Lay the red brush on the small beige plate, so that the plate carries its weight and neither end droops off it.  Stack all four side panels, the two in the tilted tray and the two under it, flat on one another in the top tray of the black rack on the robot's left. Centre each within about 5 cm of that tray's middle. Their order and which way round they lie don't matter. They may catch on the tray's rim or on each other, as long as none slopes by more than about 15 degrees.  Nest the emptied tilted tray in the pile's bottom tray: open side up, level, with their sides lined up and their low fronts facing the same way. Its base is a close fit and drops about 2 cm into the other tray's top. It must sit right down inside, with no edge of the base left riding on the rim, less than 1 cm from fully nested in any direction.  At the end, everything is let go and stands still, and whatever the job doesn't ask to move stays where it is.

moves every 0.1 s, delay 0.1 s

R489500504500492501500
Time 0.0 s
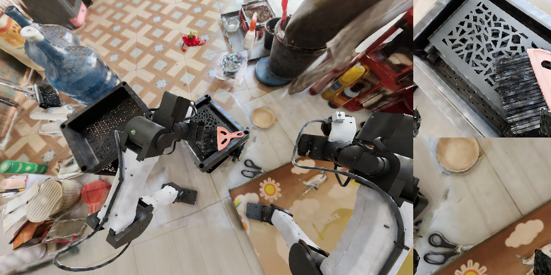C570 R584617283508587549599500484094 L476619303511588546598499479094

R477501508499484501500
R467501512499476502493
R460501514498472503493
R459499513499471504492
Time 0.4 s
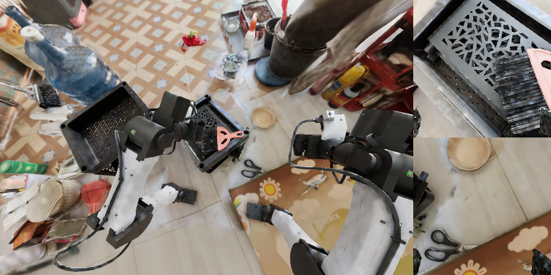C570 R579618286502588548600499497089 L476619303511588546598499479094

R458496512500470504500
R458495510500470504494
R457495510500469505500
R457495509499469505494
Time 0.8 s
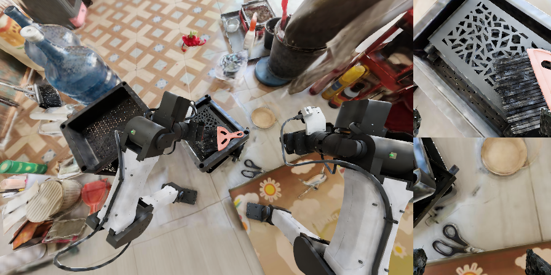C570 R569619290487588545597502524081 L476619303511588546598499479094

R456496508499469505500
R456496507501469505495
R456496506502470505500
R456495506504470505494
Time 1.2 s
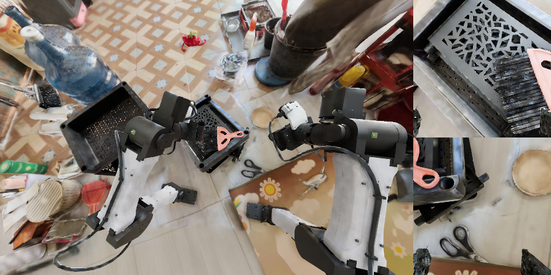C570 R558620295473588539586504551074 L476619303511588546598499479094

R457494507505470506500
R457495507505470506494
R458495508506470506500
R457495507506470506495
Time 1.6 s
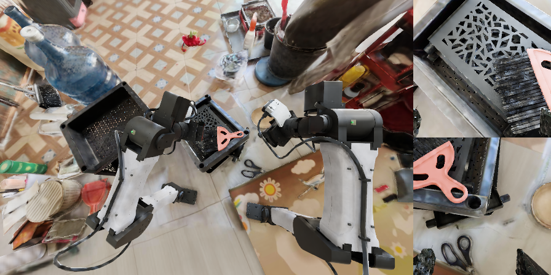C570 R547620299461586533569503572066 L476619303511588546598499479094

R457494507507470506500
R458496507507470506494
R458499506507469506500
R463510504502473504500
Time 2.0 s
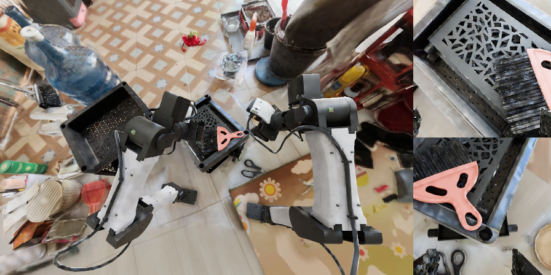C570 R536621303451583526546499589059 L476619303511588546598499479094

R469517501499478503500
R475519499496483503500
R483517497495488503500
R487516495493492502500
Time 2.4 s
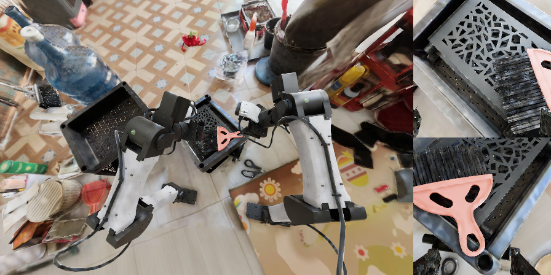C570 R529627305447583516528499596058 L476619303511588546598499479094

R490515494492495502500
R490514493492496502500
R492514493492497502500
R492515492492497502500
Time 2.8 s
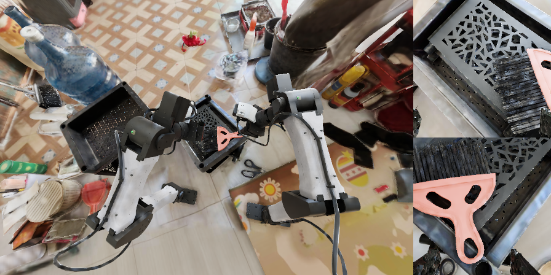C570 R528631306447584512525501597058 L476619303511588546598499479094

R493515492492497501500
R493515493492497501500
R493514494492498501500
R493512494493498501500
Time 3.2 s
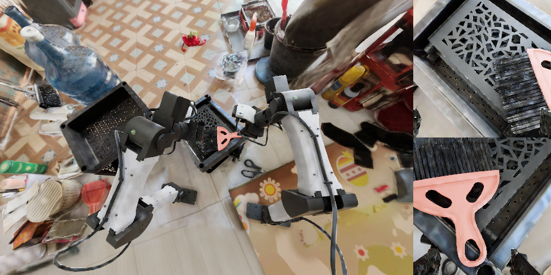C570 R528633306448585510525504597058 L476619303511588546598499479094

R494509493494498501500
R494507493494498501500
R494507493495498501500
R494507493495498501500
R494507493495498501500
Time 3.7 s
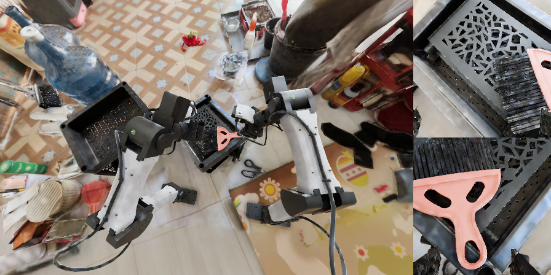C570 R528634306448585508524505597058 L476619303511588546598499479094

R495506494495498501500
R495505494495498502500
R495505494495499502500
R496504494496499502500
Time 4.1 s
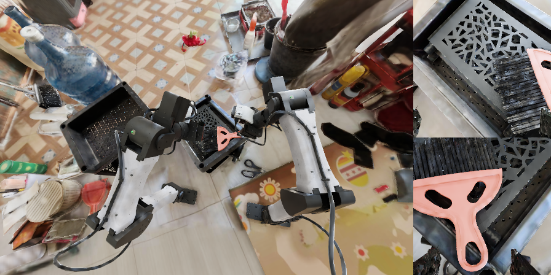C570 R527635306448585508524506597058 L476619303511588546598499479094

R496503494496499502500
R496503494496499502500
R496502495496499502500
R496502495497499502500
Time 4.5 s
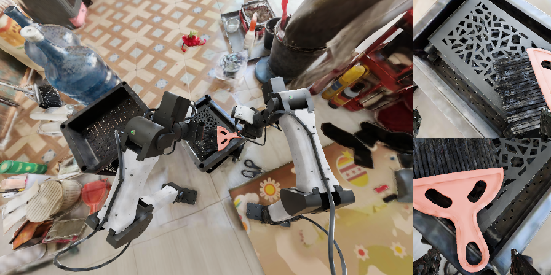C570 R527635305448585507524507597058 L476619303511588546598499479094

R496502495497499502500
R496502495497499502500
R496501495497499502500
R496501495497499502500
R496501496497499502500
R496501496497499502500
R496501496497499502500
R496501495497499502500
R493508494494499502500
R491516492492499502500
R491522492491499502500
R493522495493499502500
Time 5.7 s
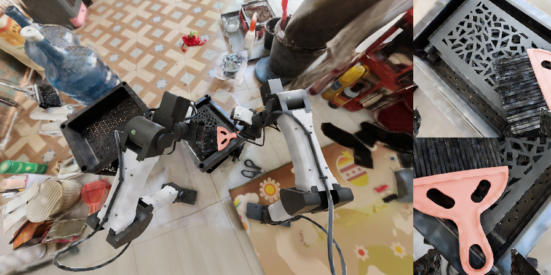C570 R526638304448585503523510597058 L476619303511588546598499479094

R494514499497500503500
R495510501
R495508501
R496507501
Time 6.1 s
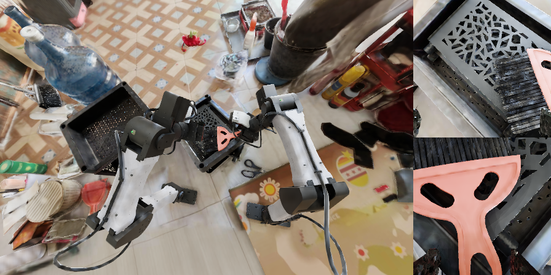C570 R526644303448585499523515596058 L476619303511588546598499479094

R496505501
R498504500
R501504498
R503500498500501497500
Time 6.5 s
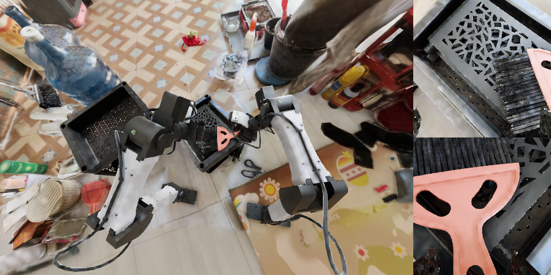C570 R524645304444583499522516596058 L476619303511588546598499479094

R505497499501501496500
R505497499501501496500
R505497499501501496500
R505497499501501496500
R505497499501501496500
R505497499501501496500
R505497499501501496500
R504497499501501497500
R504497499
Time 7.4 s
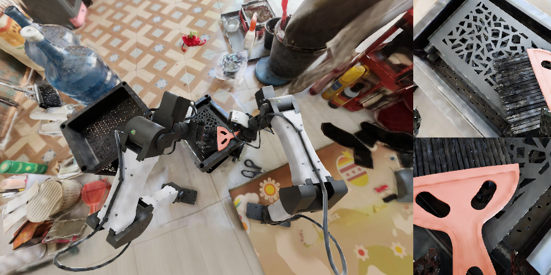C570 R524645304445583499522515596058 L476619303511588546598499479094

R504497499
R503497499
R503497499
R503497499
R503497499
R503497499
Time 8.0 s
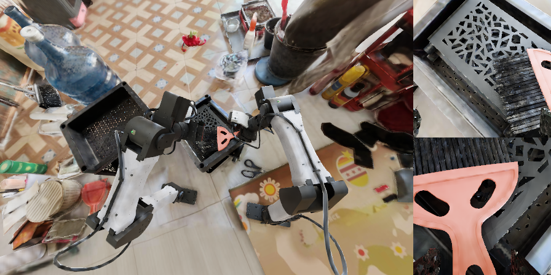C570 R524645304446584500523515596058 L476619303511588546598499479094

R502497499
R501498499
R500498498
R500498498
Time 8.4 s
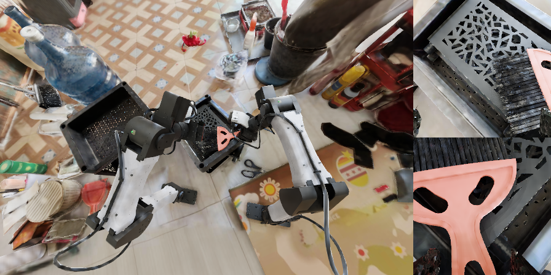C570 R525645304447585501523513596058 L476619303511588546598499479094

R500498498
R500498498
R500498498
R500498498
R500498498
R499498498
R499499498
R499499499
hold
R498499499
R498499499499500501460
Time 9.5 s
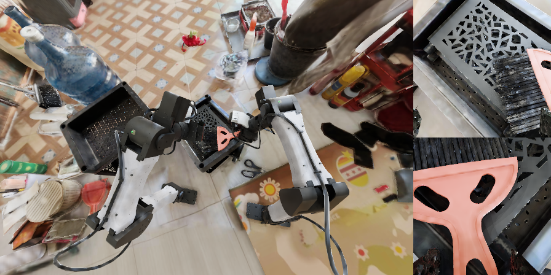C570 R525645303448585501523514596058 L476619303511588546598499479094

R498499499499500501460
R498499501500500501462
R498499501500500501467
R499499502500500501467
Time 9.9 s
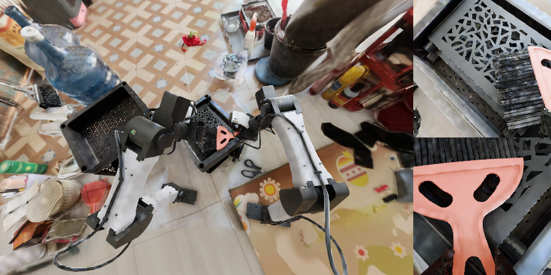C570 R525645303448585500523514596034 L476619303511588546598499479094

R499499502500500501467
R499484502502507502490
R498469502505513502490
R498464503506515502490
R499454507509519503490
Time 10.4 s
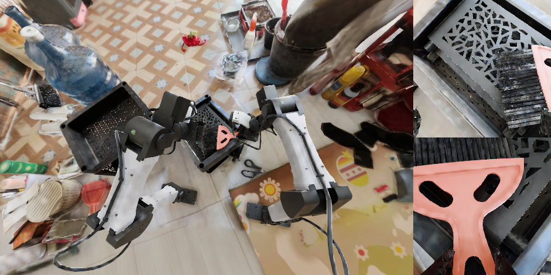C570 R526642302449586503529514595034 L476619303511588546598499479094

R499451511510521504490
R498463511508517505490
R508473517509519505490
R519482523509522505490
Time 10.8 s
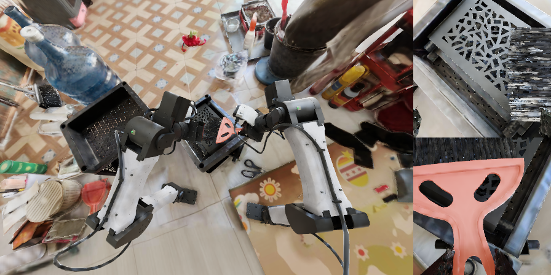C570 R528629302451585519547507588034 L476619303511588546598499479094

R529492531511522505490
R536502536511521505490
R536508538511519505490
R524505534510513504490
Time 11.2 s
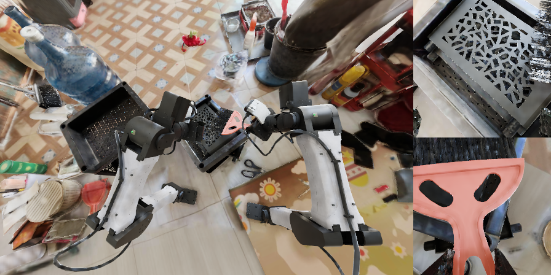C570 R538629306455584532563504578033 L476619303511588546598499479094

R524503534511512504490
R526501535513513504490
R534506536513515504490
R526502532512512504490
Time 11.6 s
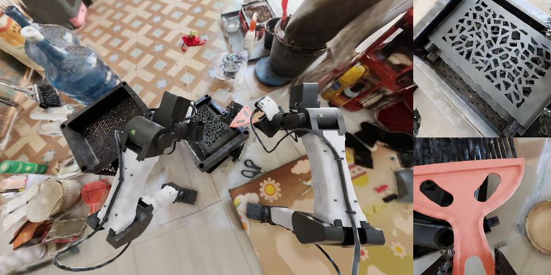C570 R547633312460582540573503568033 L476619303511588546598499479094

R526501533514511503490
R528503534514512503490
R534509535514514503490
R528505531513511502490
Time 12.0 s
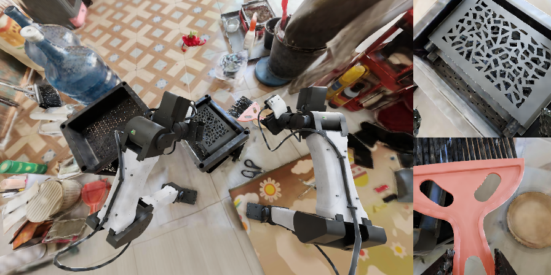C570 R556637317465580549582501558033 L476619303511588546598499479094

R526507531514510502490 L508507511501503498483
R526511532514510502490 L516513522501506495483
R531518532513512502490 L522519533502509493491
R526512529513510501490 L521514531503509493500
